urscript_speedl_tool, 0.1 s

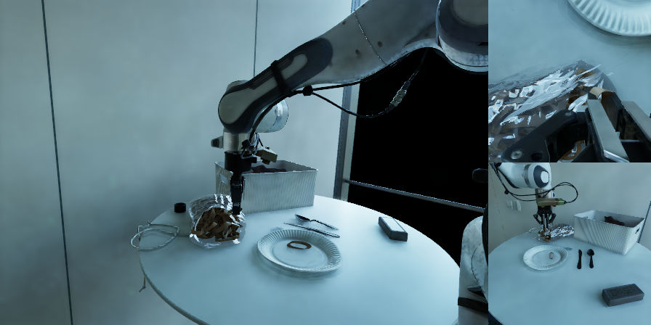R -13 242 662, 0 100 0, -1 0 -100, 16. Camera 343, 1 16 99, 100 -4 0

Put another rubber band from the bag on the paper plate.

speedl(in_tool([0.000, 0.000, 0.000, 0.00, 0.00, 0.00]), a=5)
rq_move(255)
